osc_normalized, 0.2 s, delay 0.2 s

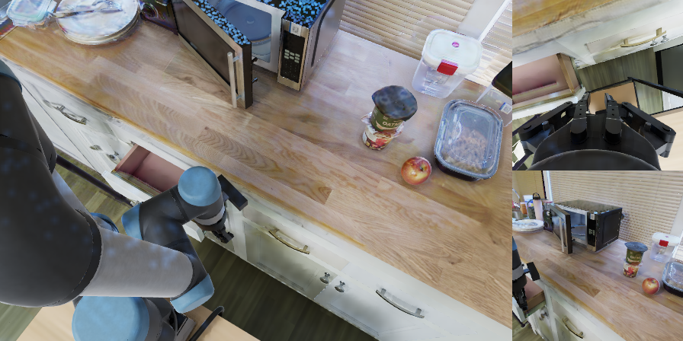R 279 0 -31, 2 0 -100, -28 -96 0, 30. Camera 81 -239 879, 39 23 -89, 51 -86 0

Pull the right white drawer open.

[0.120, -0.170, -0.092, 0.205, -0.016, -0.327, 0.29]
